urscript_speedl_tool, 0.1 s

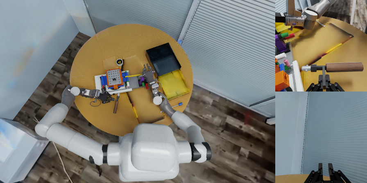R 59 1025 529, -33 -46 83, 94 -7 33, 13. L -179 1127 310, 89 43 -12, -19 12 -97, 6. Camera 1227, 0 95 31, 100 0 0

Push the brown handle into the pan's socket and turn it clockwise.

speedl(in_tool([0.000, 0.000, 0.000, 0.00, 0.00, 0.00]), a=5) # right
rq_move(208) # right
speedl(in_tool([0.014, -0.018, -0.008, 0.42, 0.27, -0.38]), a=5) # left
rq_move(255) # left
